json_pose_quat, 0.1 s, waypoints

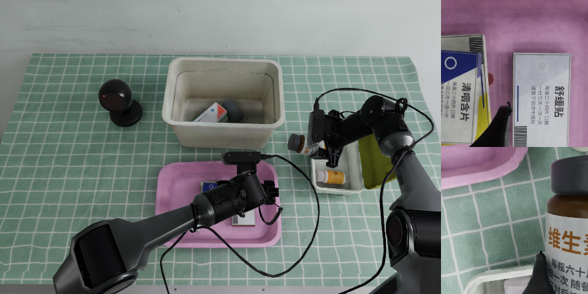R 390 -246 129, 14 34 -93, 98 -16 9, 49. L 271 -63 111, 32 -7 -95, -2 -100 6, 80. Camera 5 -3 862, 46 0 -89, 0 -100 0
{"right": {"position": [0.390, -0.246, 0.129], "rotation": [0.084, -0.743, -0.642, -0.170], "gripper": 0.049}, "left": {"position": [0.271, -0.063, 0.111], "rotation": [0.033, 0.986, -0.004, 0.161], "gripper": 0.080}}

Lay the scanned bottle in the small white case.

{"right": {"position": [0.400, -0.275, 0.124], "rotation": [0.085, -0.742, -0.645, -0.164], "gripper": 0.044}, "left": {"position": [0.272, -0.065, 0.102], "rotation": [-0.004, 0.984, -0.001, 0.175], "gripper": 0.081}}
